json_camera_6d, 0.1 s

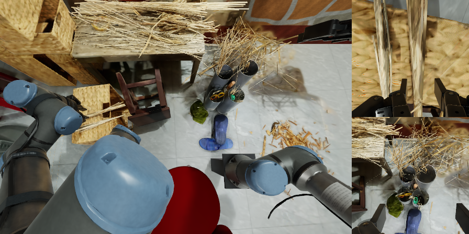R 368 -207 388, -3 -29 96, 100 -2 3, 88. L -438 -16 708, -3 17 99, -35 -93 15, 37. Camera 1183, 1 -24 -97
{"right": {"position": [0.368, -0.207, 0.388], "rotation": [-0.007, -0.958, -0.287, 1.000, -0.016, 0.027], "gripper": 0.088}, "left": {"position": [-0.438, -0.016, 0.708], "rotation": [-0.937, 0.337, -0.088, -0.347, -0.927, 0.146], "gripper": 0.037}}

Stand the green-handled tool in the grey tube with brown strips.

{"right": {"position": [0.368, -0.207, 0.388], "rotation": [-0.007, -0.958, -0.287, 1.000, -0.015, 0.027], "gripper": 0.088}, "left": {"position": [-0.439, -0.019, 0.698], "rotation": [-0.937, 0.337, -0.090, -0.347, -0.927, 0.143], "gripper": 0.036}}
